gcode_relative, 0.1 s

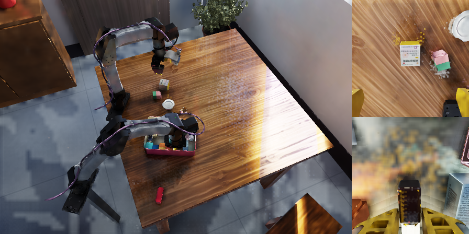R 362 65 25, -2 8 -100, 98 19 -1, 18. L 204 433 173, 9 0 -100, 0 -100 0, 93. Camera 495 -430 1084, -14 53 -84, 97 24 -1

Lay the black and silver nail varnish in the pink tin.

T1 G91 G1 X2.9 Y0.6 Z-0.1 A0.2 B0.2 C-0.1 S12.2
